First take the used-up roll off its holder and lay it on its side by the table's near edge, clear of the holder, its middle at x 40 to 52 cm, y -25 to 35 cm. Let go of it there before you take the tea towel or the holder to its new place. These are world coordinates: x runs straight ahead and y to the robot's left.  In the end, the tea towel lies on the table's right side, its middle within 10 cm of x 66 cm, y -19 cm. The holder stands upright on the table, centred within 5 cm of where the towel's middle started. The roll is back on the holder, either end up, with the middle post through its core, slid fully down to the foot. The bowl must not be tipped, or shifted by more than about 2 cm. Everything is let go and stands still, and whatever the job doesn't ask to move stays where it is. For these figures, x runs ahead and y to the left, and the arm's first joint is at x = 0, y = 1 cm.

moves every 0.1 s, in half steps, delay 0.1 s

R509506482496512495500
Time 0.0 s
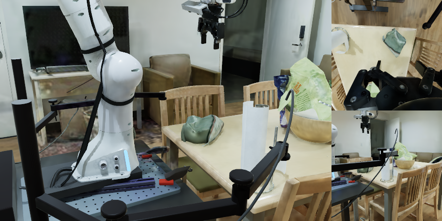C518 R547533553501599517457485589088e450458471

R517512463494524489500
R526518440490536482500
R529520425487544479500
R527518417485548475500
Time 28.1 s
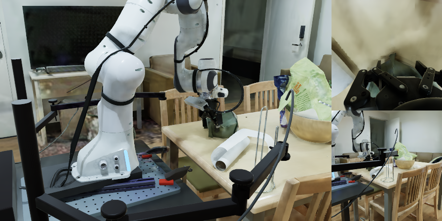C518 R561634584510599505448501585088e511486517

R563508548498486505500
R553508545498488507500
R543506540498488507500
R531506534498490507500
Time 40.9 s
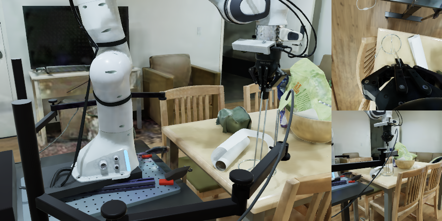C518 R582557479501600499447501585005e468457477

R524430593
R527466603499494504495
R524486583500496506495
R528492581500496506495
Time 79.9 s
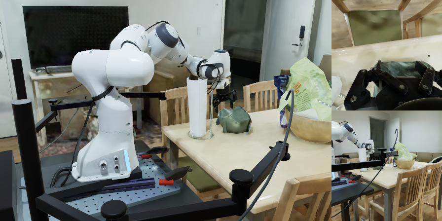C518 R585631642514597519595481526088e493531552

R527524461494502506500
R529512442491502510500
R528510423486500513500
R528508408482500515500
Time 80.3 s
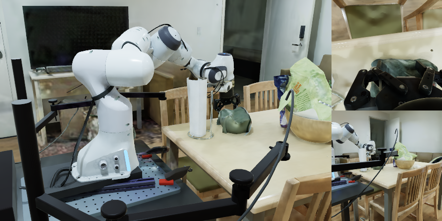C518 R589633636512598516595484525088e496533551

R521506413484498514500
R520502411484498514500
R517500408484498516500
R514500413484498516500
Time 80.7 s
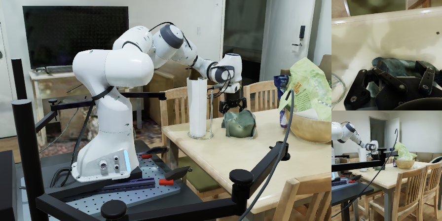C518 R594634623507599509596491526088e498531549

R517500408486498513500
R518500405487498513500
R516500410487498511500
R515500408491500510500
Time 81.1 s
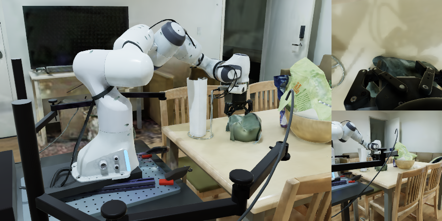C518 R598634610503600504596497526088e500529548

R516498406492498509500
R512498411494498506500
R513498409496498506500
R513498409498500505500
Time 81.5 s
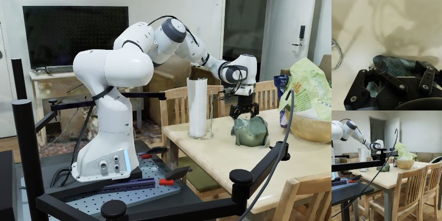C518 R602634596501600500596499527088e501525547

R514500417
R518500416
R521502413
R520502421
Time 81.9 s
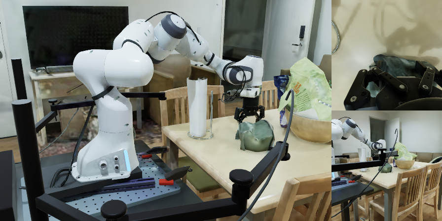C518 R605633585500600499596500526088e501522546

R522502416
R524500416
R522500423
R523500418
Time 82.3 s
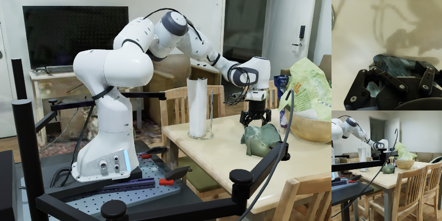C518 R608634572500600499597501526088e503520545

R524502416
R522502423
R523502420
R525502418
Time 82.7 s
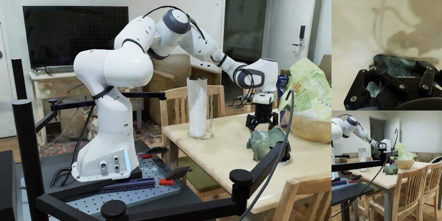C518 R612633559499600499597501526088e505518543

R523502425
R524502428
R522502435
R521502444
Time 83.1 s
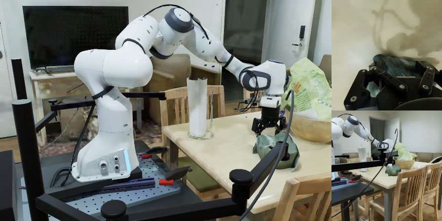C518 R615633547499600499597501526088e508518541

R518502454
R514502468
R512502475
R510502480
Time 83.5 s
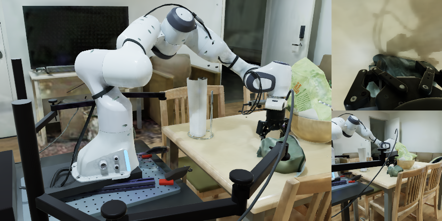C518 R617633541499600499597501526088e510517540

R510502480
R510502480
R510502480
R510502480
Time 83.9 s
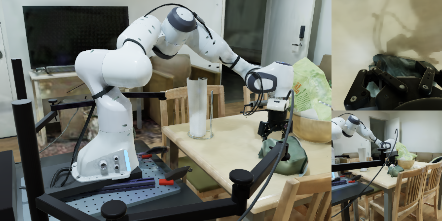C518 R618633538499600499597501526088e510517539

R511502482
R509504489
R506504494
R506504498
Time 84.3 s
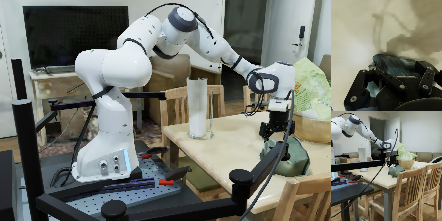C518 R618633536499600499597501526088e511517538

R506504498
R506504498
R506504498
R506504498
R504504501
R503504503
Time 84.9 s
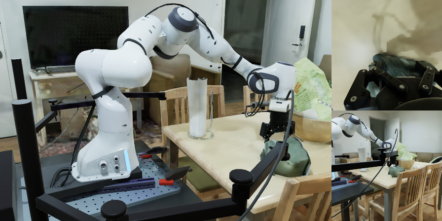C518 R619633535499600499596501526088e511517538

R504504505
R502502506
R504500505
R503500503
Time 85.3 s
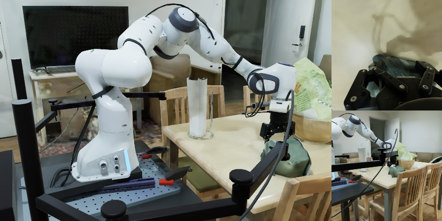C518 R619634536499600500596501526088e512517538

hold
hold
hold
hold
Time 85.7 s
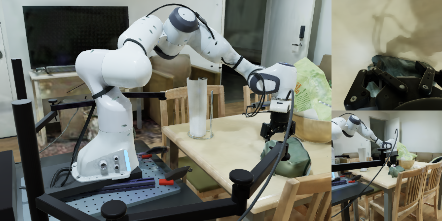C518 R619633536499600500596500527088e511516538

hold
R495474510
R492448520
R489406525
R484370522
R480354515
R475352508499504504500
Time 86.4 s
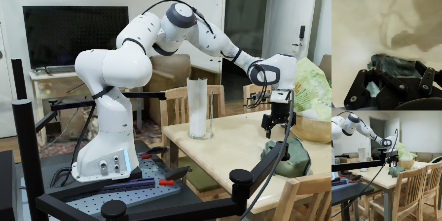C518 R621619541501600500596499529088e509511538

R472376499500504506500
R471400495498506507500
R470440491498506505500
R472472493498506505500
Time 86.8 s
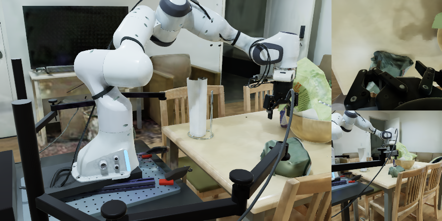C518 R621602542501600502596499529088e506504537

R472492493495506504500
R474500492495504504500
R476500491495504504500
R480498490495504504500
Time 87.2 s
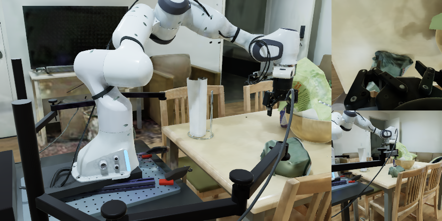C518 R620602542500600502596499529088e505502536

R483496493495504504500
R490494495
R495496498
hold
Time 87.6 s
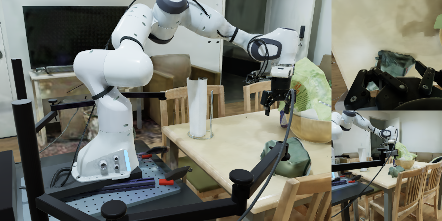C518 R617601541499600500596501527088e503502537

hold
R504502499
R504502499
hold
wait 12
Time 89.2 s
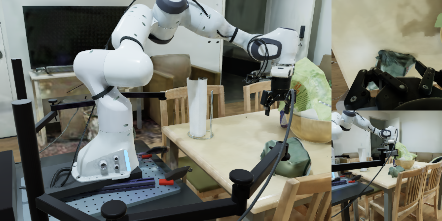C518 R618601541499600500596501527088e503502537

hold
hold
hold
hold
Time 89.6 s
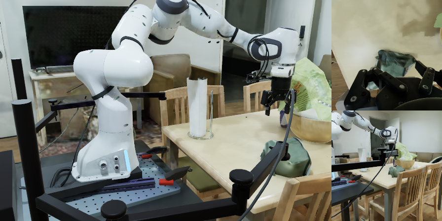C518 R618601541499600500596501527088e503503537

hold
hold
hold
hold
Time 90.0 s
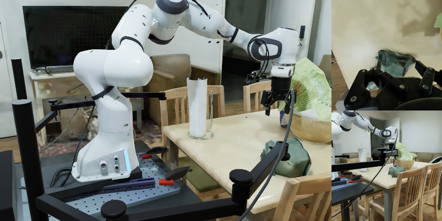C518 R618601541499600500596501527088e503503537

hold
hold
hold
hold
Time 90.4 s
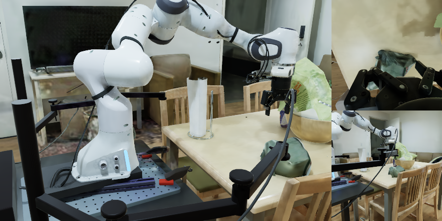C518 R618601541499600500596501527088e503503537

hold
hold
hold
hold
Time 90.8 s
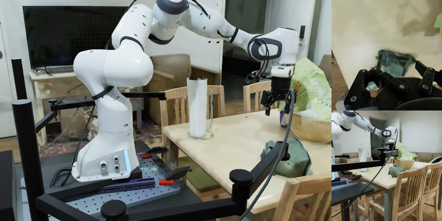C518 R618601541499600500596501527088e503503537

done
